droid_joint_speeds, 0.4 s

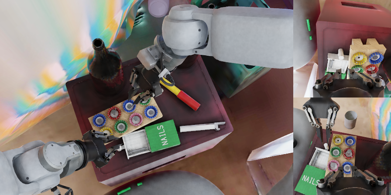R joints 57 43 -101 106 53 -15 -50, 389 -79 443, -13 48 -87, 97 26 0, 16. L joints -65 -56 119 -131 92 -10 4, 305 -9 412, 11 -55 -83, 99 13 4, 15. Camera 136 -25 1389, 25 -10 -96, -36 -93 0

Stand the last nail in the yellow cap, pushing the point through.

[0.00, 0.00, 0.00, 0.00, 0.00, 0.00, 0.00, 0.83, -0.01, -0.49, -0.23, 0.18, -0.12, -0.40, -0.33, 0.84]
